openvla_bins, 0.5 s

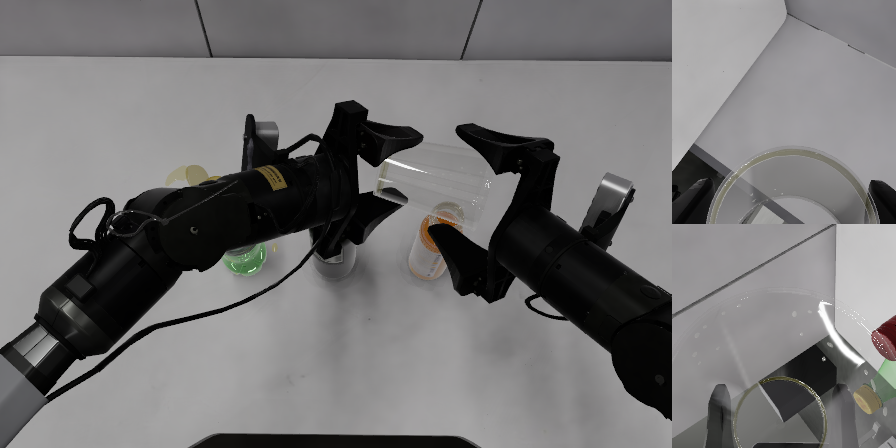R 110 -33 563, -54 -55 63, -15 80 58, 99. L 56 -51 576, 79 -25 56, 15 -81 -57, 58. Camera 858, 0 -35 -94

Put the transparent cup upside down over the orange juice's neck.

159 158 101 136 142 114 254 130 130 129 135 121 135 144
